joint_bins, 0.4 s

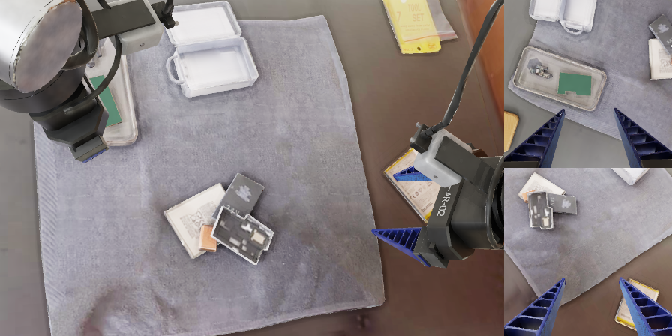R joints -1 -45 8 -121 -52 74 -120, 321 -228 79, 33 37 -87, 82 -56 7, 74. L joints -57 47 -58 -80 76 56 118, 446 106 69, 16 -40 -90, -93 -37 -1, 70. Camera 141 201 711, 32 -37 -87, -17 -93 33

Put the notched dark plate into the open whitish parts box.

107 124 152 133 128 130 92 183 161 167 135 62 108 106 85 173
